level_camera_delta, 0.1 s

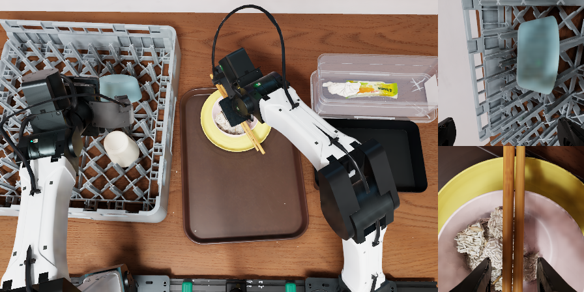R 40 825 379, -17 94 31, 87 0 50, 30. L -261 693 348, 3 68 73, -3 73 -68, 68. Camera 902, 0 95 32, 100 0 0

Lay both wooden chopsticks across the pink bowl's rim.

R503467492502499501501 L500500500500500500501
